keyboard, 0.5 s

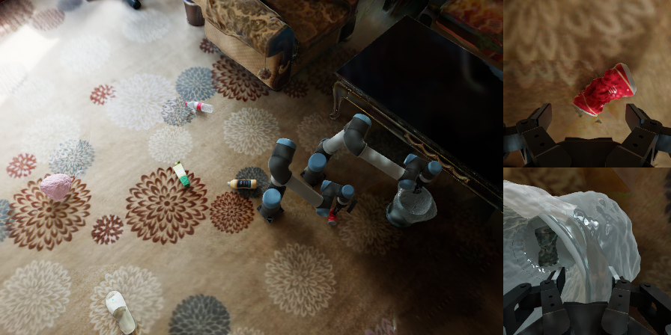R 1045 2102 944, 0 100 0, 31 0 95, 50. L 563 2221 847, -1 100 0, -62 0 -79, 85. Camera 2345, 0 89 46, 100 0 0

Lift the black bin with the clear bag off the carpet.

R> x1 L> a12 f22 s18 e26
